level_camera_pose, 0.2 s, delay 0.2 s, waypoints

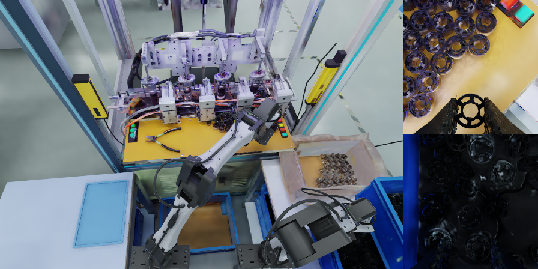R 516 888 187, 46 89 3, 3 2 -100, 36. L 238 742 511, 36 84 40, 76 -1 -65, 23. Camera 1015, 0 82 57, 100 0 0
R629722297546589503503502400036 L559686378536584540576499435023

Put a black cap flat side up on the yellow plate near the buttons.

R631721297551586502504500400035 L558691378530588537576501435019
